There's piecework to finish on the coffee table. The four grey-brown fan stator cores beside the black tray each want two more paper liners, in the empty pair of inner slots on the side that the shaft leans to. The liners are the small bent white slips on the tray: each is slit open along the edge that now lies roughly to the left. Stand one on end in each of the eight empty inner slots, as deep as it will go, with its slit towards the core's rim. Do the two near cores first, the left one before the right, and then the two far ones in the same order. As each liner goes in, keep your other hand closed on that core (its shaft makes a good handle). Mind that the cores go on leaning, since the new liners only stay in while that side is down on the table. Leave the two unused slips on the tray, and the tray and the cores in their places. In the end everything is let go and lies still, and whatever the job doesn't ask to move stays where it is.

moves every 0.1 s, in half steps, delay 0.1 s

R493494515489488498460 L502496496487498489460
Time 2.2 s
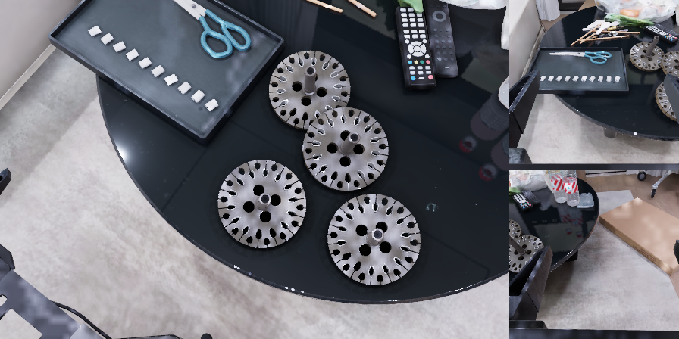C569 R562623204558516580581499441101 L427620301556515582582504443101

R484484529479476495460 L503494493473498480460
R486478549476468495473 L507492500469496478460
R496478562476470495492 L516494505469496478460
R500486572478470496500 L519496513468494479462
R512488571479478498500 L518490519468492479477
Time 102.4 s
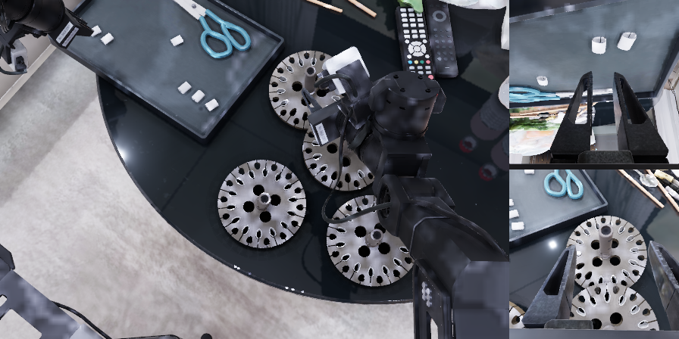C569 R524659343467544584588483544059 L430681381534588533434497575017

L503516500
L504516502
L505514504
L505514504
L504512502
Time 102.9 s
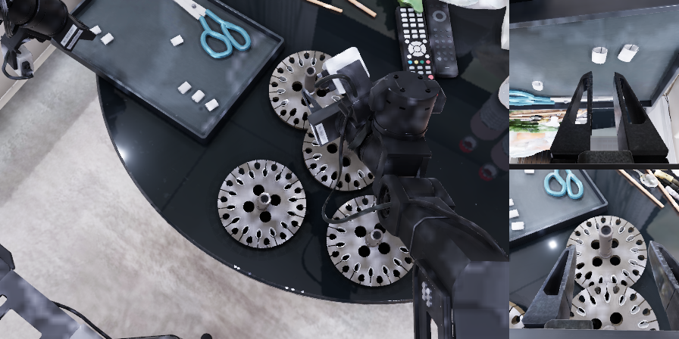C569 R524659343467544583588483544059 L430684381533589533430500571017

L501506502
hold
hold
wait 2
R493510510500502500477
R487520519501502502477
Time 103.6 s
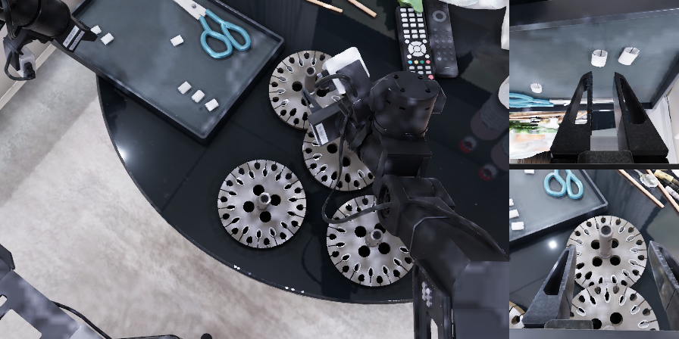C569 R525659343468544584589483543054 L431685381533589533430500571017

R483522524503500500487 L506518505500504500500
R480536520 L513534511500506500500
R481534518 L513538511
R484528519501500502500 L510530507
R486524515 L506518508
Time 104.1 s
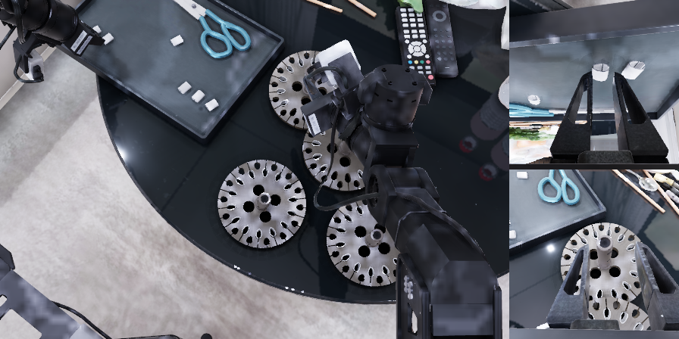C569 R523662348468543585589483542037 L432690383533589531431500573017

R488526511 L505512506
R489522508 L504508505
R490518510 L504506502
R490514507 L501504502
R491512504 L501504502
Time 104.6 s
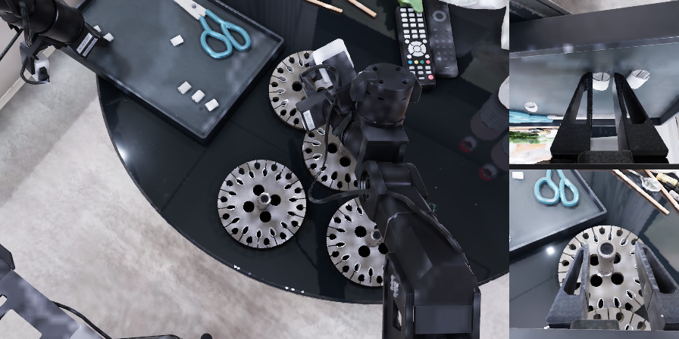C569 R522666352468542585590483541037 L433693384534589532432500573017

R493510500499500498472 L500502500500500500489
R494506499499500498472 L501500502500500500489
R494504499499498498485 L500500500500500500495
R494506499498498501493
R494506499498500501493
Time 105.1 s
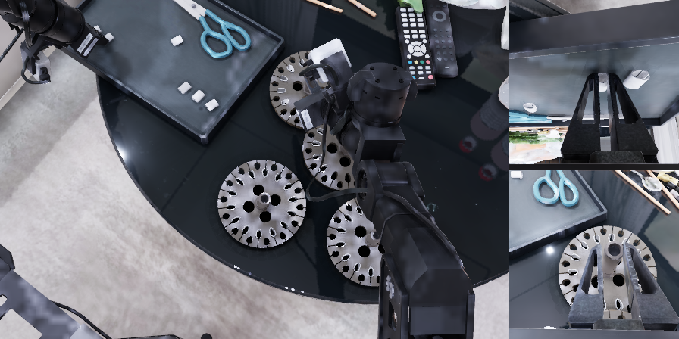C569 R521667352469542585590483541017 L433693384534589532432500573008

R496506498500500500492
R496504498 L500488500
R496504498 L500476500
R497502500 L500470500
R497502500 L500468503
